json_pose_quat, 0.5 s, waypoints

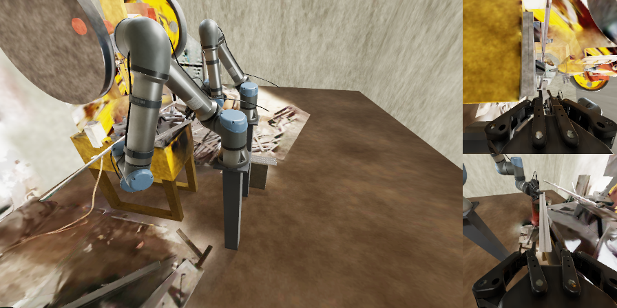R 368 -95 37, 23 80 -55, 96 -27 0, 46. L 453 247 31, 35 -94 0, 0 0 100, 12. Camera -141 956 527, 17 -81 -57, -98 -21 0
{"right": {"position": [0.368, -0.095, 0.037], "rotation": [0.285, -0.701, -0.534, -0.377], "gripper": 0.046}, "left": {"position": [0.453, 0.247, 0.031], "rotation": [0.694, 0.697, 0.125, 0.127], "gripper": 0.012}}

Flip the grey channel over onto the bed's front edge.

{"right": {"position": [0.373, -0.075, 0.019], "rotation": [0.285, -0.701, -0.534, -0.378]}, "left": {"rotation": [0.694, 0.697, 0.126, 0.128], "gripper": 0.000}}
